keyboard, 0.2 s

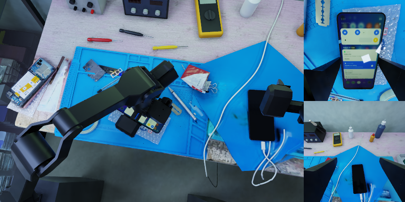R 315 558 187, 10 63 77, 99 1 -14, 86. L -30 826 202, 0 100 0, -52 0 -86, 71. Camera 848, 0 96 27, 100 0 0

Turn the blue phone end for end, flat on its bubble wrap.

L> a1 r7 x8
